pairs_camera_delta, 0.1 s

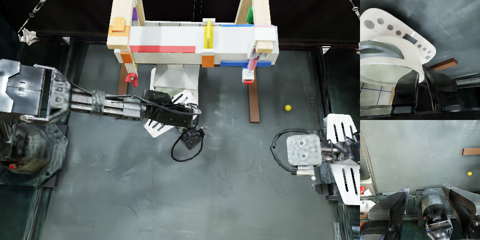R 267 98 560, -16 34 93, 3 -94 35, 60. L -58 -39 828, -30 -11 95, -74 65 -16, 4. Camera 836, 0 -36 -93

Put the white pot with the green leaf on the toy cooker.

R: rotation rx=+0.0 ry=+0.0 rz=-0.1 grip=+1 | L: grip=+18
